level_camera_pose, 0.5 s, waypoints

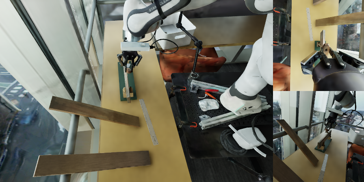R -44 601 597, -9 94 -33, -98 -14 -13, 31. Camera 827, 0 80 60, 100 0 0
R489650399491594467402486487031

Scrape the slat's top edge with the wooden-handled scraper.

R485651422492593463402487487000
